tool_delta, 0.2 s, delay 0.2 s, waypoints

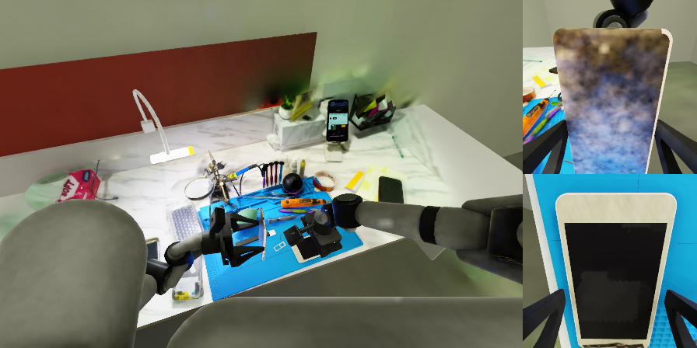R 166 698 389, -1 100 0, -34 0 94, 80. L -9 565 335, 99 1 15, 15 1 -99, 69. Base. Camera 721, 0 72 70, 100 0 0

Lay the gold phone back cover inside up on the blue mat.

R500500480500500500501 L501499501500499500496
